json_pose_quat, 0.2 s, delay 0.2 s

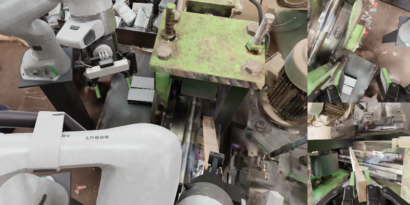R 498 -366 407, 37 49 -79, -27 -76 -60, 19. L 294 -125 409, 6 -34 -94, -98 -18 0, 74. Camera 347 -490 974, 7 48 -87, 99 -14 0
{"right": {"position": [0.498, -0.366, 0.407], "rotation": [0.294, -0.926, 0.190, -0.142], "gripper": 0.019}, "left": {"position": [0.294, -0.125, 0.409], "rotation": [0.112, 0.755, -0.632, 0.133], "gripper": 0.074}}

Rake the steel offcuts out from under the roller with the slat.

{"right": {"position": [0.485, -0.385, 0.436], "rotation": [0.275, -0.935, 0.183, -0.127], "gripper": 0.000}, "left": {"rotation": [0.112, 0.756, -0.632, 0.133], "gripper": 0.075}}
